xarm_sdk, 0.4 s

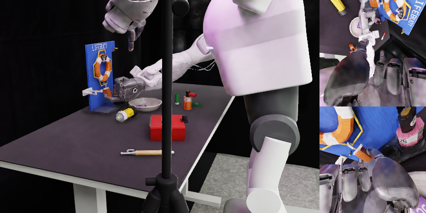R 597 36 70, 100 -1 -9, -1 -100 -1, 22, tips -49 -80 194, -46 -112 195, -28 -78 95, -8 -81 90, 11 -88 80. L 454 93 298, 46 -43 -78, 13 -84 53, 54, tips -55 68 192, -54 133 193, -28 84 91, -7 86 85, 10 93 75. Camera -27 1183 391, 30 -91 -28, -95 -31 0
right.set_servo_cartesian([597.3, 36.5, 70.3, -176.2, -85.0, -4.2])
right.set_gripper_position(196)
right.move_thumb(-48.9, -79.8, 194.1)
right.move_index(-46.5, -111.7, 194.7)
right.move_middle(-28.2, -78.2, 95.3)
right.move_ring(-7.9, -80.7, 89.9)
right.move_little(11.0, -88.4, 80.3)
left.set_servo_cartesian([454.0, 93.4, 298.2, 145.5, -19.1, 21.4])
left.set_gripper_position(484)
left.move_thumb(-55.0, 67.9, 192.5)
left.move_index(-54.0, 133.1, 193.5)
left.move_middle(-28.4, 83.8, 91.0)
left.move_ring(-7.2, 86.0, 85.3)
left.move_little(10.4, 93.1, 74.7)

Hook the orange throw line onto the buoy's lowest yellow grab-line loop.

right.set_servo_cartesian([603.6, 36.4, 70.6, -176.9, -85.2, -3.6])
right.set_gripper_position(0)
right.move_index(-46.4, -111.5, 194.6)
left.set_servo_cartesian([454.1, 93.3, 298.5, 145.5, -19.1, 21.4])
left.set_gripper_position(506)
left.move_thumb(-54.9, 68.2, 192.4)
left.move_index(-53.9, 132.8, 193.4)
